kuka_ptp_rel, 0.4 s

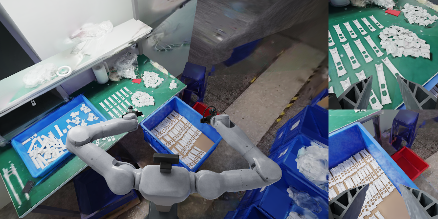R joints 19 -10 -20 -116 119 44 -31, 471 -266 446, 58 16 -80, 22 -98 -4, 45. L joints 147 32 -128 -117 -135 -7 52, 513 263 406, 72 16 -68, 26 -96 5, 36. Camera -178 4 1506, 56 2 -83, 6 -100 1

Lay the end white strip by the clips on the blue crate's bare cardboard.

R: PTP_REL {A1 -0.79, A2 -24.85, A3 0.09, A4 15.41, A5 26.10, A6 -2.85, A7 -18.55}
R: GRIP(44.9)
L: PTP_REL {A1 13.56, A2 19.73, A3 -10.49, A4 19.60, A5 -17.03, A6 -11.05, A7 11.72}
L: GRIP(35.3)
